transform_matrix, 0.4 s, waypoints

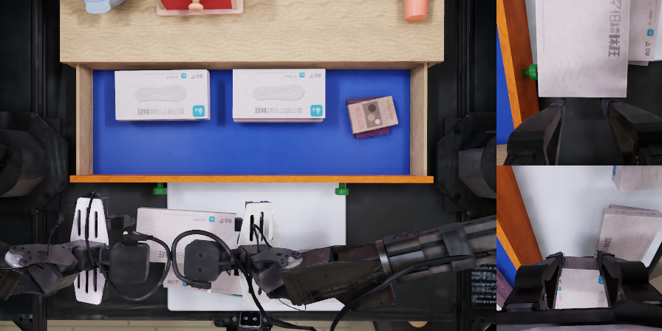R -127 16 115, 2 32 -95, -100 4 -1, 34. L -122 205 129, 0 -34 -94, -100 2 -1, 34. Camera 1 -3 755, -1 1 -100, 0 -100 -1
right matrix: -0.030 -0.999 0.022 -0.127 -0.947 0.035 0.320 0.016 -0.321 -0.011 -0.947 0.115; gripper: 0.034
left matrix: -0.024 -1.000 -0.003 -0.122 -0.940 0.023 -0.341 0.205 0.341 -0.006 -0.940 0.129; gripper: 0.034

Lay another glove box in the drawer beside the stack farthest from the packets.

right matrix: -0.055 -0.998 0.028 -0.057 -0.930 0.061 0.362 0.048 -0.363 -0.006 -0.932 0.145
left matrix: -0.049 -0.999 -0.007 -0.061 -0.934 0.048 -0.354 0.217 0.354 -0.011 -0.935 0.141
